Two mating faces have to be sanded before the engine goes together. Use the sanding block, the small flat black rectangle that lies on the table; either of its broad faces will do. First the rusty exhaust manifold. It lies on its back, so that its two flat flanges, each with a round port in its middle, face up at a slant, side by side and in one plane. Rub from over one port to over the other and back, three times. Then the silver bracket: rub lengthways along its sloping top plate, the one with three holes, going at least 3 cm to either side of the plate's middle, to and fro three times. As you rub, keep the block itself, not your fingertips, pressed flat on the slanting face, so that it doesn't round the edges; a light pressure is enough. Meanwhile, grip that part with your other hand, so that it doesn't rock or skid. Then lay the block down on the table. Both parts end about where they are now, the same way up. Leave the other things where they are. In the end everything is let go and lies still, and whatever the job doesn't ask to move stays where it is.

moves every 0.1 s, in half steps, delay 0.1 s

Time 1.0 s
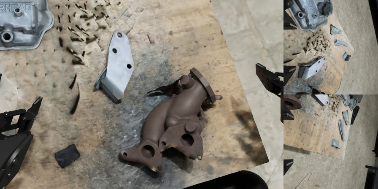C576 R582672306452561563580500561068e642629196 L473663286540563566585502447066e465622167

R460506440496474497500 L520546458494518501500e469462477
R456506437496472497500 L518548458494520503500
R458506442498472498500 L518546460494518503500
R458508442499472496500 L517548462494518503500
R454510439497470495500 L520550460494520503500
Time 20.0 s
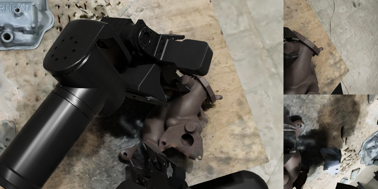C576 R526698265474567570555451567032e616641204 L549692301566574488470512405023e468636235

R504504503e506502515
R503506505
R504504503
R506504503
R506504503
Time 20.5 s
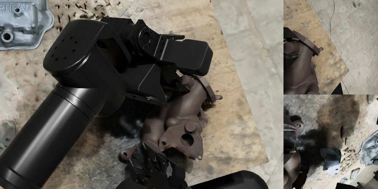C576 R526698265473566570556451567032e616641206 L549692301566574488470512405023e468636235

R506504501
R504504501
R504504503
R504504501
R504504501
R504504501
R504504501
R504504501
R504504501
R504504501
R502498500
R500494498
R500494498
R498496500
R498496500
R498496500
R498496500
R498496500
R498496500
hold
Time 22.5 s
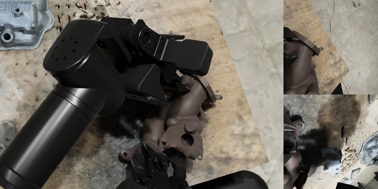C576 R526698265474567570555451567032e616641206 L549692301566574488470512405023e468636235

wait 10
R502506500
R504510503
R508508503501498496490
R510502503503498494490
R515498506505500495490
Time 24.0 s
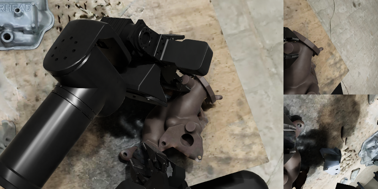C576 R526698265474566570554450567032e616641206 L549692301566574488470512405023e468636235

R519496507505500495490
R523494509
R525492510
R525492512
R525492512
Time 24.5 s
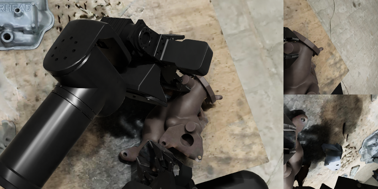C576 R530695266475565571553448567032e619640207 L549692301566574488470512405023e468636235

R525492512
R525492510
R525492508
R527492506e527494510
R528494504e527494508
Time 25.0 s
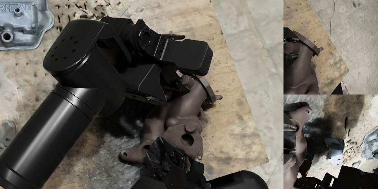C576 R535693267475566571553448567033e624639207 L549692301566574488470512405023e468636235

R527492506
R528494504
R528494502
R528494502
R528494502
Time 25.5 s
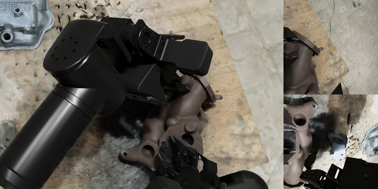C576 R540690268475565572553447566033e629638208 L549692301566574488470512405023e468636235

R526494502498500500490
R524496503
R522496505495502503490
R520498505493502505490
R512502504493502505490
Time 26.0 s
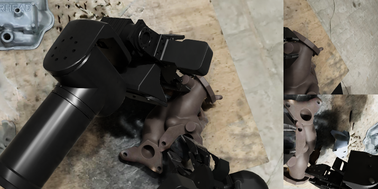C576 R544688268473567570555451568033e633636207 L549692301566574488470512405023e468636235

R504504503494502503490
R498506502
R496508501496500501490
R492512501
R490512501
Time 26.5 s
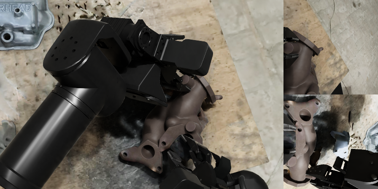C576 R543689268472568568556455569032e633636207 L549692301566574488470512405023e468636235

R488514498
R488514496
R488514496
R488514496
R488514496
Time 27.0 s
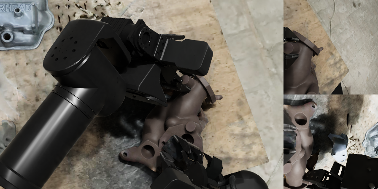C576 R539690267472568568557455569033e630637207 L549692301566574488470512405023e468636235

R488514496
R488514496
R488514496
R488514496
R488514498
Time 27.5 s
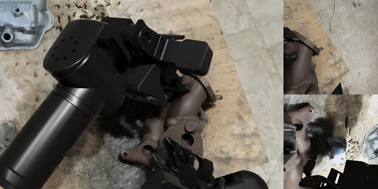C576 R536692267472568568557455569033e627638207 L549692301566574488470512405023e468636235

R488514498
R490514497
R490512497
R488514496
R488514496
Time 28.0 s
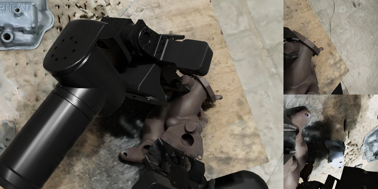C576 R533694266472568568557455569033e624639207 L549692301566574488470512405023e468636235

R488514496
R488514496
R488514498
R488512498
R488512498
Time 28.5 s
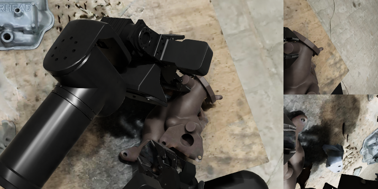C576 R529696266472568568557455569033e620640207 L549692301566574488470512405023e468636235

R488512496
R490512497502500498490
R492512497505500495490
R494512497505498493490
R496506497
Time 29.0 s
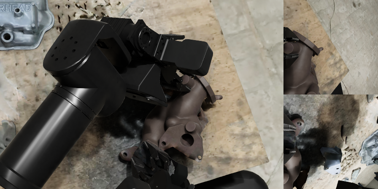C576 R526698265473567569556452568033e617641207 L549692301566574488469512405023e468636235

R498500498
hold
hold
hold
hold
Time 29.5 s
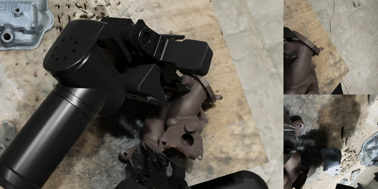C576 R526698265474567569555451568033e616641207 L549692301566574488469512405023e468636235

R504502501
R506506503
R508504503502500498490
R510500503505500495490
R516498504505500495490
R517496506505500497490
R523494509
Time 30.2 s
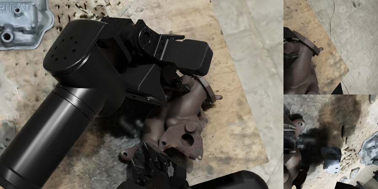C576 R527697265475566571554449567033e617641207 L549692301566574488469512405023e468636235

R525492512
R525492512
R525492512
R525492510
R527492510
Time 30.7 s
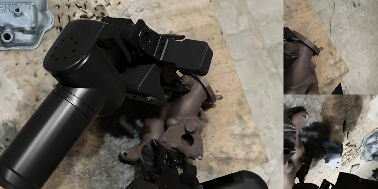C576 R532694267475565572554448566033e621640208 L549692301566574488470512405023e468636235

R527492508
R527492506
R528494504
R526494502
R526494500
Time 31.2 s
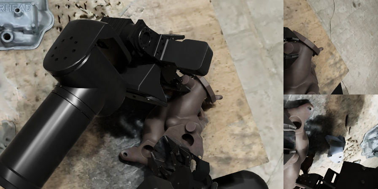C576 R537692268475565572554448566033e626639208 L549692301566574488470512405023e468636235

R528494500
R528494500
R526494502
R526496502
R524496503496500499490
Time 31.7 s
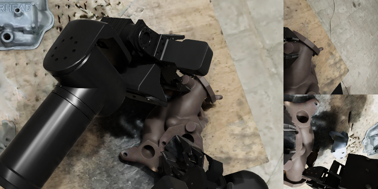C576 R542689268475565572554448566033e631637207 L549692301566574488470512405023e468636235

R522498503494502503490
R520498505494502503490
R512500504495502503490e513494506
R504502503495502505490
R497506504495500503490
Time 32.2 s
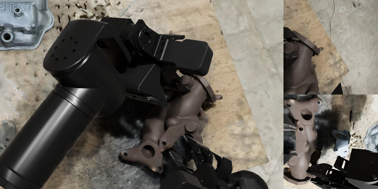C576 R544688268473567569556453568033e634636208 L549692301566574488470512405023e468636235

R494508503496500501490
R492510501
R490510499
R488512498
R488512498
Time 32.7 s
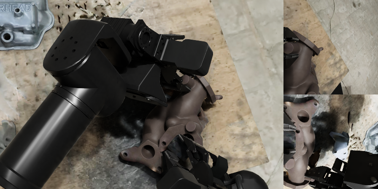C576 R542689268472568568557455569033e633636208 L549692301566574488470512405023e468636235

R488512496
R488512496
R486514496
R486514496
R488514496
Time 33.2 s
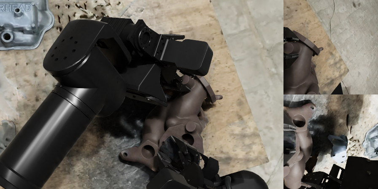C576 R538691267472568568557455569033e629638208 L549692301566574488470512405023e468636235

R488512496
R488512496
R488512496
R488514496
R486514496
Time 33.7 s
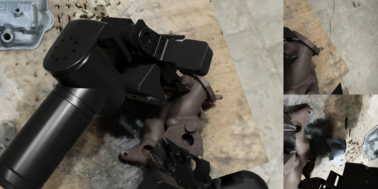C576 R535693267472568568557455569033e626639208 L549692301566574488470512405023e468636235

R488514496
R488512496
R488512496
R486512498
R488512498
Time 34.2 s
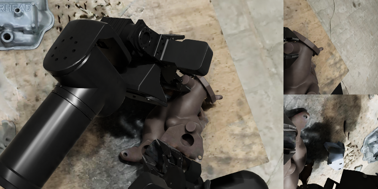C576 R531695266472568568557455569033e622640208 L549692301566574488470512405023e468636235

R488512498
R488512496
R486512496
R488512496
R488512496502500498490
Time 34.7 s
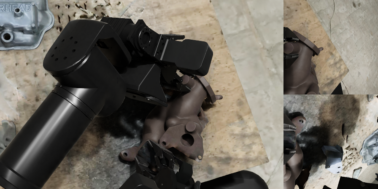C576 R528697266472568568557455569033e619640208 L549692301566574488470512405023e468636235

R492512497505500497490
R494510497505498495490
R496506497
R499500496
hold
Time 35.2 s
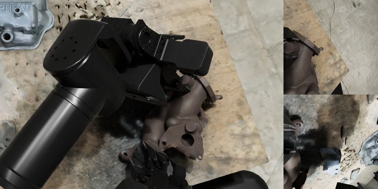C576 R526698265473567570555452568033e617641208 L549692301566574488470512405023e468636235

hold
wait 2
R502504500
R502508502
R506504503503500496490
R510500503505500495490
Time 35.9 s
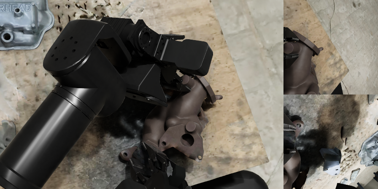C576 R526698265473567570555451568033e617641208 L549692301566574488470512405023e468636235

R516498504505500495490
R517496506505500495490
R521492511
R523492511
R524492514
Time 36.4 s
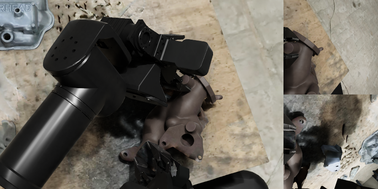C576 R529696266475565572553448566033e619641208 L549692301566574488470512405023e468636235

R525492512
R525490512
R525492510
R525492508
R525492506
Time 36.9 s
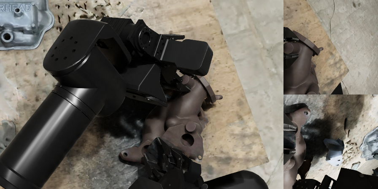C576 R534693267475565572553447566033e623640209 L549692301566574488470512405023e468636235

R528494504
R526494502
R526494502
R528494502
R528494502
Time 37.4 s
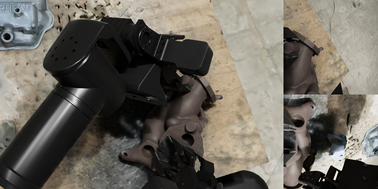C576 R539691268475565572553447566033e628638209 L549692301566574488470512405023e468636235

R528494502
R526494504498500500490
R524494503496500501490
R522496505495502503490
R518498504495502503490
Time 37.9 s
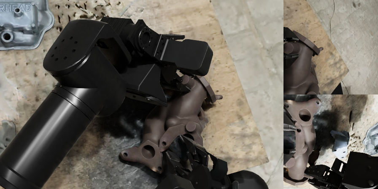C576 R544689268474566571554450567033e633636208 L549692301566574488470512405023e468636235

R510500503493502505490
R504502503493502505490
R498506502495502503490
R492508501
R490510501
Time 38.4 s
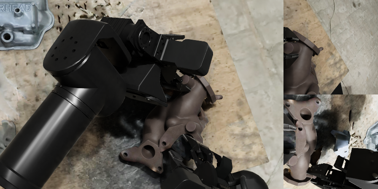C576 R544689268473568568557454568033e634636208 L549692301566574488470512405023e468636235

R488512498
R486512498
R486512498
R488512498
R488512498
